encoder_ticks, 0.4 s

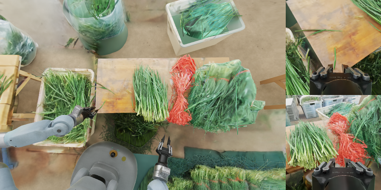R joints -77 27 38 134 89 -37 47, 473 -321 660, 79 0 -61, 0 -100 0, 26. L joints -5 -30 45 -116 -129 41 -63, 471 193 561, 37 -10 -92, -23 -97 1, 26. Camera 544 -134 1495, 15 5 -99, 35 -94 0
1178,2356,2481,3569,3060,1622,2579,26,1989,1709,2565,730,580,2519,1330,26

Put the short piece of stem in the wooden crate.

1164,2319,2478,3569,3079,1659,2580,26,1859,1694,2692,767,531,2513,1348,26
